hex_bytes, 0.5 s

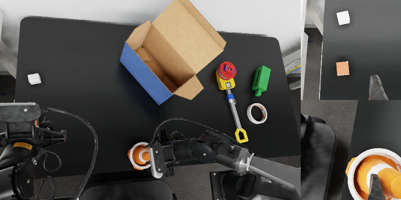R 181 728 7, -48 87 -10, -21 -1 98, 41. L -131 581 80, -4 83 56, 100 0 7, 38. Camera 850, 24 94 25, 97 -25 0

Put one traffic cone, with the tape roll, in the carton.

7FF8088017DF80E806BB08008008008008008009E4
